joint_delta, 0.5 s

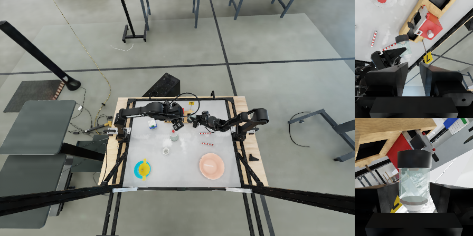R joints -9 88 20 53 25 42, 133 -97 129, 56 79 -24, -58 58 56, 48. L joints 1 113 125 -80 -23 -25, 68 26 281, 40 -36 -84, 83 53 16, 19. Camera -295 0 1026, 42 2 -91, 0 -100 -3

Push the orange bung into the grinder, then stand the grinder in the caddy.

R501470470459542280458 L500500500500500500501
